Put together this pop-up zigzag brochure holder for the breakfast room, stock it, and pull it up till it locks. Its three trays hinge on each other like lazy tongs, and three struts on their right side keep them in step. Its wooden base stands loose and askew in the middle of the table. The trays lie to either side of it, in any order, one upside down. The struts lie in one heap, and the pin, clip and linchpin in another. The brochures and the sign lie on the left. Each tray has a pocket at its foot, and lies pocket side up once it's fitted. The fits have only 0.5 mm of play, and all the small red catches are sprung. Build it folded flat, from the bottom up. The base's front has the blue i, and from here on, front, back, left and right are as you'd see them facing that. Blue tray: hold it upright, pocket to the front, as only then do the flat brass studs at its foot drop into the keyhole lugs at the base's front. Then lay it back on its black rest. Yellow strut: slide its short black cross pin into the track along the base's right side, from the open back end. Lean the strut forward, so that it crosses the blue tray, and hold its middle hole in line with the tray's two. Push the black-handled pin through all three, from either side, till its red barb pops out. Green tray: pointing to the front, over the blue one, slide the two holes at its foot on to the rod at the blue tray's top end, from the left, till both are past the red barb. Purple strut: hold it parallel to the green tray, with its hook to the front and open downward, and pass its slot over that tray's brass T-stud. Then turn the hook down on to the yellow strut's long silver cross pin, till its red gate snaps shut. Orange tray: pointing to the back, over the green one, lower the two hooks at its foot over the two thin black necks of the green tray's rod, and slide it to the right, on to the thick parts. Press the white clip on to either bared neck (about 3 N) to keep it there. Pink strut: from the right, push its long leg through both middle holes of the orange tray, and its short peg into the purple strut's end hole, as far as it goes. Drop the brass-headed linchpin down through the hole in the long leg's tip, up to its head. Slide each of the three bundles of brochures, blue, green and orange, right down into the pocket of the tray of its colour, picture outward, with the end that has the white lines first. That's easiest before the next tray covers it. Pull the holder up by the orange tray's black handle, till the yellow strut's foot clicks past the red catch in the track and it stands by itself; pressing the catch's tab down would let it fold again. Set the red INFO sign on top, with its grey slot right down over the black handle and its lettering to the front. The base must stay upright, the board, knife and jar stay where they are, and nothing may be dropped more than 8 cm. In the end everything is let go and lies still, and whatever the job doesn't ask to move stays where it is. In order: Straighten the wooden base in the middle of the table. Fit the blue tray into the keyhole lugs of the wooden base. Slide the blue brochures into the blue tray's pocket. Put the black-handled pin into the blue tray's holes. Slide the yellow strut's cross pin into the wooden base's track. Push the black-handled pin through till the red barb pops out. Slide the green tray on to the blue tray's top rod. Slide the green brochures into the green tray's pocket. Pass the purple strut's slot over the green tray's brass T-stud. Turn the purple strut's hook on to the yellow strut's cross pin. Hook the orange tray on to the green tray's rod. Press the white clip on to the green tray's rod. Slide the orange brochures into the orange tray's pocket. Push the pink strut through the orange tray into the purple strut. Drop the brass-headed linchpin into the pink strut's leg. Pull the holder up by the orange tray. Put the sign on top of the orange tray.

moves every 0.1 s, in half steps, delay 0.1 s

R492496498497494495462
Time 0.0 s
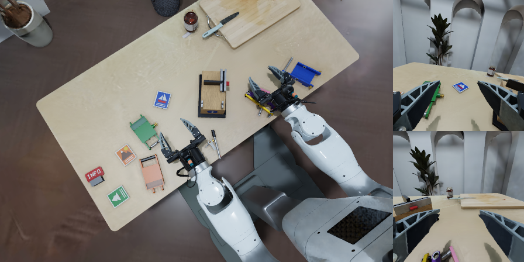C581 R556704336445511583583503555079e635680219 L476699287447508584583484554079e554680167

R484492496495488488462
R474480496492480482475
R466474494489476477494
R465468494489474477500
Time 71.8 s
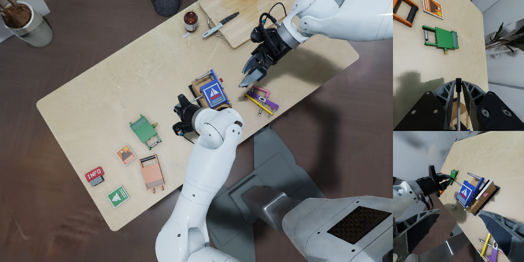C581 R535676318441570461523562575078e630594305 L480699301447575540463437568012e490660201

L505504497
hold
hold
hold
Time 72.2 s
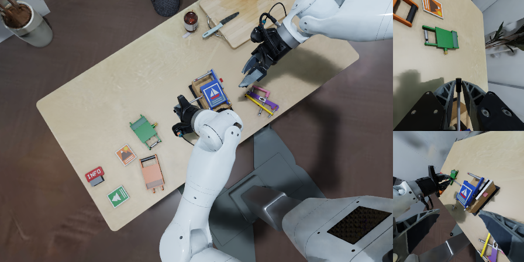C581 R535676318441570461523562575078e630594305 L481700300448575540462438568012e492662200

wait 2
L501500502501500502490
L503500503
L508502502
L506500501e527522500
L506500501e533528502
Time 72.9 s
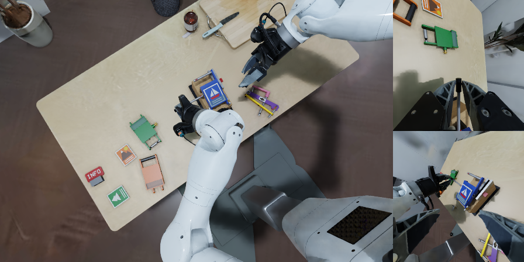C581 R535676318441570461523562575078e630594305 L481699301447574541463436568012e493663200

L510506500
L508504502
L507502504
L509502504e528520505
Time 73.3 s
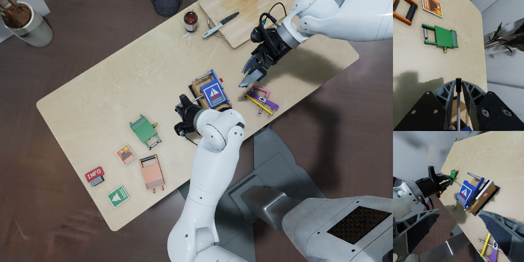C581 R535676318441570461523562575078e630594305 L482700301447575541462437568012e497667200

L505500503e534524502
L506504501
hold
hold
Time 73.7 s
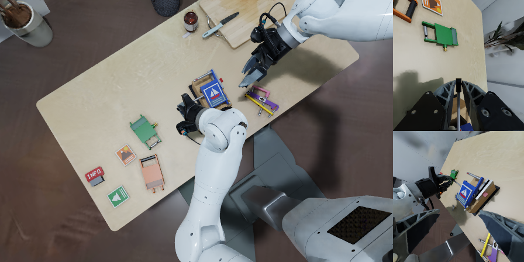C581 R535676318441570461523562575078e630594305 L483700302448575541462437568012e501669201

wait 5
L505500503
L511500507500498502490
L511500507
L513500507e532518506
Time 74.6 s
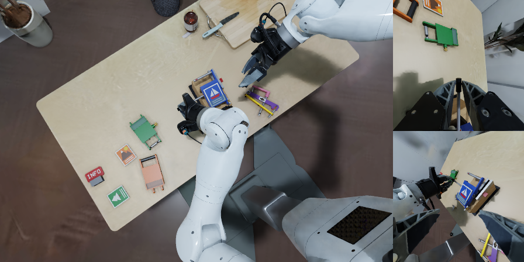C581 R535676318441570461523562575078e630594305 L484700302446574540462437567011e502670201

L513498507e540522504
L515502506
L513502505
L511500505
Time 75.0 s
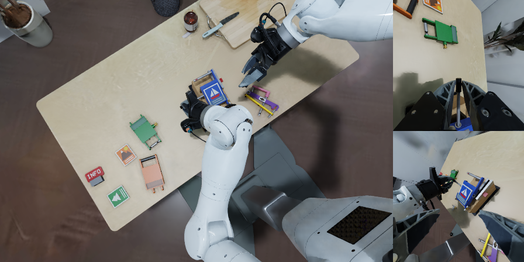C581 R535676318441570461523562575078e630594305 L486700304446574540462436567011e508673203

L511500505e532516504
L513500505e540518504
L517504506
L511502505
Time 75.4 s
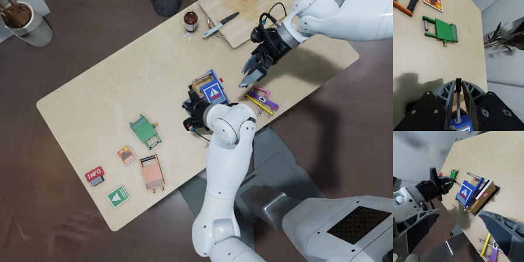C581 R535676318441570461523562575078e630594305 L488700305446574540462436567011e512674204

L511500505
L515500508e534512506
L515500508e540514505
L515504506
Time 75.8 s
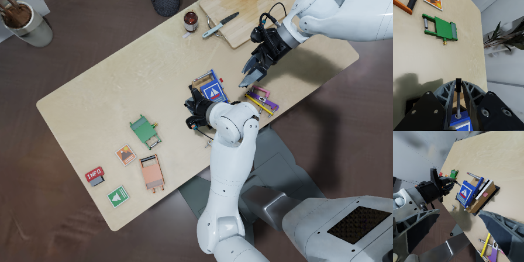C581 R535676318441570461523562575078e630594305 L491700306446574540463436567011e516675206

L511502505
L511500505
L513500507e534508504
L515500508e544510506
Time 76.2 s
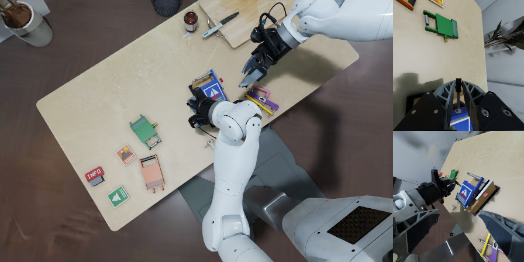C581 R535676318441570461523562575078e630594305 L492699307446574540463436568011e520677207

L515502506
L509502504
L507500504e531506501
L507500504e541508502
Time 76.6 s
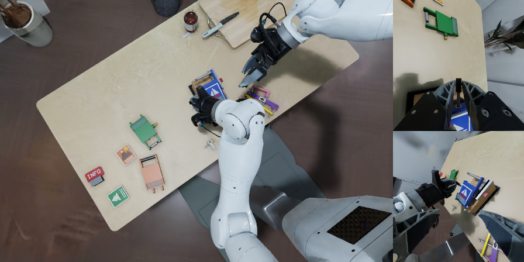C581 R535676318441570461523562575078e630594305 L494700308446574540463436567011e525677208

L510502502
L508502502
L507500504e533504502
L505500503e533504502
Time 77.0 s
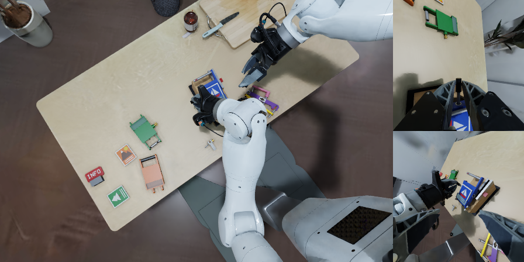C581 R535676318441570461523562575078e630594305 L495699308446574540463436568011e531678208

L506502501
hold
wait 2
L500500500502500500514
L500500500502500500512
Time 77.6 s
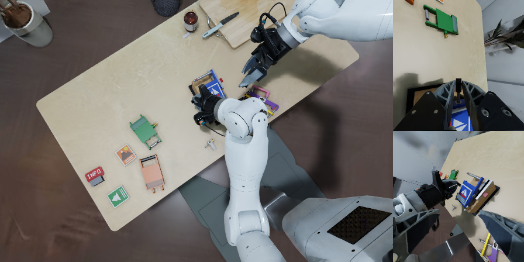C581 R535676318441570461523562575078e630594305 L496700309446574540462436567013e534679209

L500500500500500500509
hold
hold
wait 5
R505504497505494495462 L515480489
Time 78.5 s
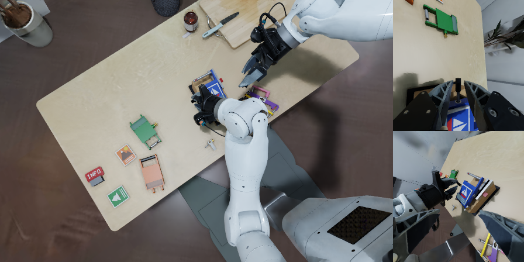C581 R535676318441570461523562575078e629593305 L496700309446574540462436567022e535679208

R509506496509488490462 L528462478
R514508491514480485475 L528462486513502489500e547508483
R518512492519476482494 L520474494524504477500e554510472
R519512490519472480500 L506484493528504470500
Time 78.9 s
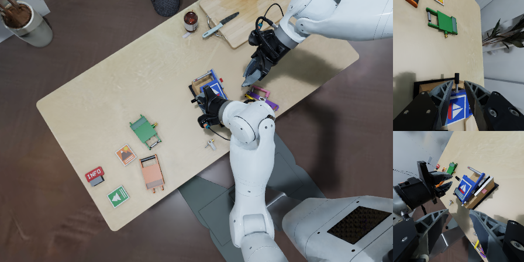C581 R537678317453579461518552584041e625591304 L501693306453574547459434563022e538680206

R519512490519472480500 L498484493527504472500
R518512492519472482500 L489484495525502471500
R521512491519470482500e457466483 L488486497524502471500e513504487
R521514489519470482500e453466482 L484484500522504470500
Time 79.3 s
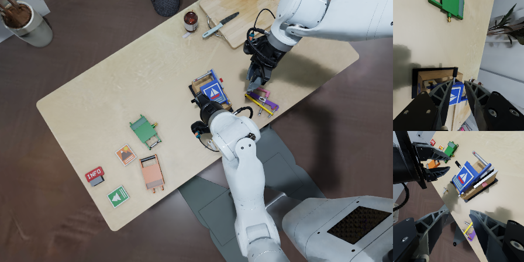C581 R541681314472589464505538592041e618586302 L500690307471573562447434552022e542681202

R522514493519470482500 L485486501522504468500
R521512491516468483500 L481486502522502468500
R519512490516468485500 L483488502520504468500
R519512490516468485500 L481490504518504467500e474502498
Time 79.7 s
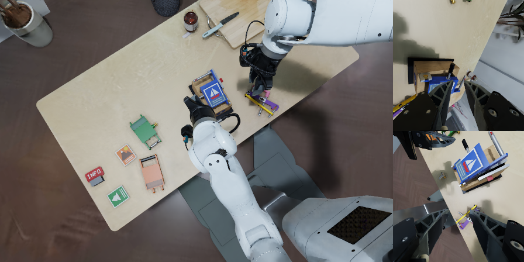C581 R545683313490596472488527596041e610581299 L499687308491566574434440546022e542681201

R521514489514466485500 L480490506516504467500e464502497
R521512489513466487500 L477492503516506469500
R521512491513466487500 L479492503516506469500
R521512491513466487500 L479494503512506466500
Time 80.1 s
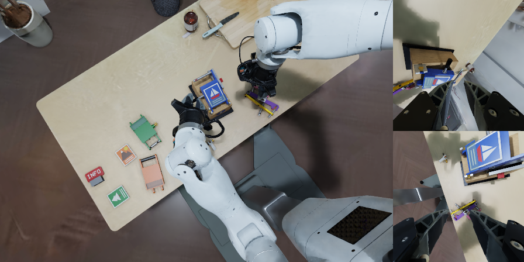C581 R549686311504598481469520593041e604578296 L497686309508558581424451543022e537681202

R521514489513466487500 L482492506513508464500e452496503
R521512489513464489500 L482490508512508466500e441496496
R519512490513464491500 L477498503508508467500
R521512491511464490500 L480494506508512465500
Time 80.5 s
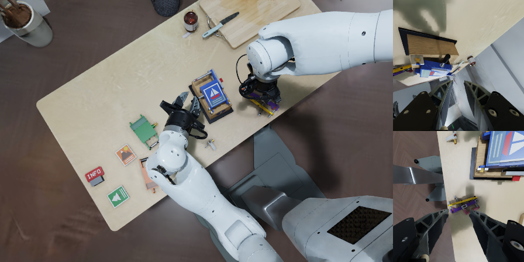C581 R553688309516598494446514583041e599575292 L495684310529544585416469545022e528679203

R521514491511464490500 L480490507508512465500e443486505
R521512491513464491500 L480490507508512467500e436484499
R521512489513464491500 L481498504504512468500
R521512489510462492500e496494493 L488496505505512470500
